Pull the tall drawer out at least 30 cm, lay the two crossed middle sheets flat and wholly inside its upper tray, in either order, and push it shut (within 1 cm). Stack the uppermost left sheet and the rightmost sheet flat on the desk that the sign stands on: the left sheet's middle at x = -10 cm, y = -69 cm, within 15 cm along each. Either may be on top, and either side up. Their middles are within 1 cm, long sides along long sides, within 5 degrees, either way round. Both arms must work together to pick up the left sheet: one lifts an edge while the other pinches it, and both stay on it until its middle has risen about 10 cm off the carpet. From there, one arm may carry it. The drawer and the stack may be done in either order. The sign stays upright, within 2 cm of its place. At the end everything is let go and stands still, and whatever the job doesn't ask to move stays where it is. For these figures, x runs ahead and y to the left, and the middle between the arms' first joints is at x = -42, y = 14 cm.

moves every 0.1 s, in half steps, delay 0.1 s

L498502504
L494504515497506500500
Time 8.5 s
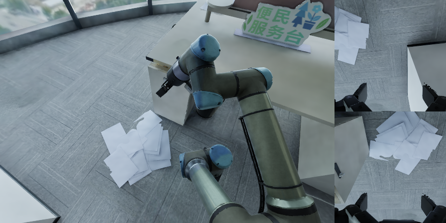C559 R494630359458586529445501417088 L392631211458587527443498418088

L487510532497514500500
L478518551494524499500
L469526566494528499500
L461534579493534500500
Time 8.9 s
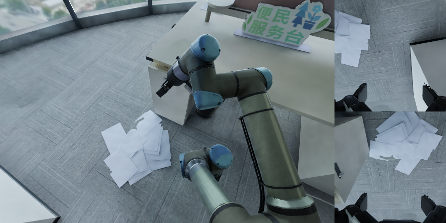C559 R494630359458586529445501417088 L389634219462588529433496426088

L455540591491540502500
L450550600492546503500
L447562607492550503500
L443574607495554504500
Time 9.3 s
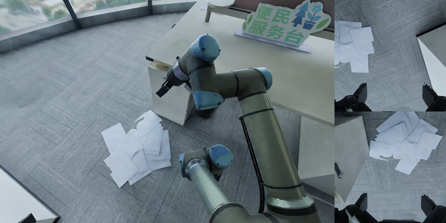C559 R494630359458586529445501417088 L380643236470589534416492446088

L441582609495556504500
L440592607496558505500
L441600604498558507500
L443610597500558510500
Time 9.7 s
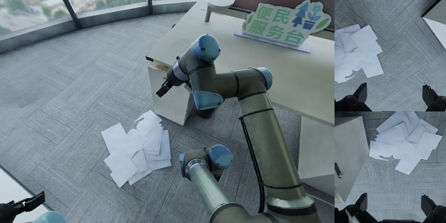C559 R494630359458586529445501417088 L370659255481589541403488480088

L445614591503556510500
L449618583504556509500
L455618574504554509500
L459618563506552511500
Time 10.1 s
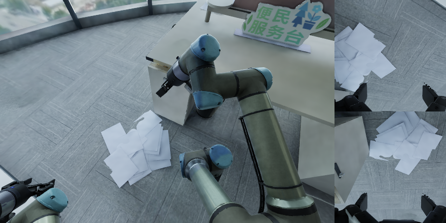C559 R494630359458586529445501417088 L361680271491587548403482514088

L466614555507546512500
L471606544508542511500
L478596537508538511500
L480584527509532508500
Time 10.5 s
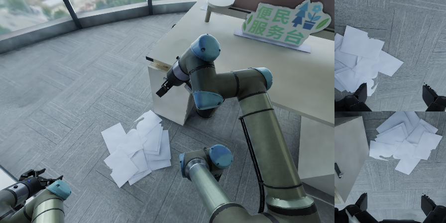C559 R494630359458586529445501417088 L356700279499585553412474539088

L486568521508526507500
L491550514506518505500
L494530509504512505500
L498512504
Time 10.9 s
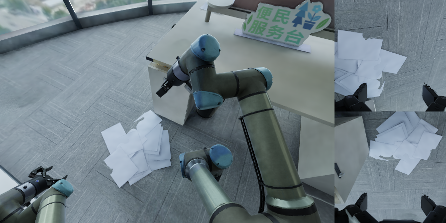C559 R494630359458586529445501417088 L354710282503582557419469549088

L498504501
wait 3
L498504501
L498518504501506502500
L496538508504514505500
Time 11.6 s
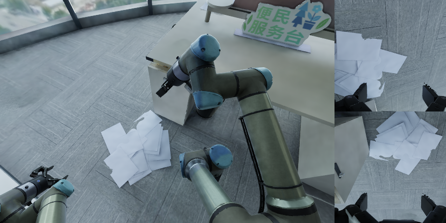C559 R494630359458586529445501417088 L354711283503582557419469550088

L494560512506522508500
L492580513510528510500
L492598513511532512500
L496614511514536515500
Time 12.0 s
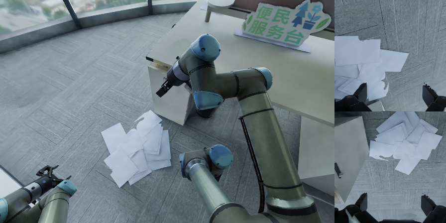C559 R494630359458586529445501417088 L353724285508580560430461560088

L502626509516540518500
L508638504520544520500
L515646496521546522500
L523652488524546525500
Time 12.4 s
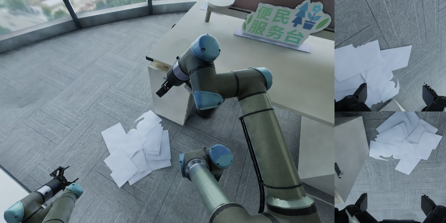C559 R494630359458586529445501417088 L354748286515574566453447571088

L533654480525546526500
L542654473528546527500
L551650465529544528500
L560644457530542530500
